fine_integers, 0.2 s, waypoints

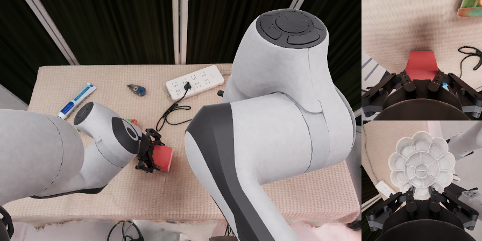R 327 -155 335, 0 0 -100, -93 37 0, 43. L 365 29 54, -13 -48 -87, 97 -25 0, 66. Camera 149 -33 844, 40 -2 -91, -6 -100 0
32655,-15459,33492,17613,-26011,-34,4259,36462,2945,5379,21841,16954,-5895,6577

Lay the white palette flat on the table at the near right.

32859,-18737,32322,17988,-25761,51,231,36516,2936,5294,21880,16921,-5913,2620
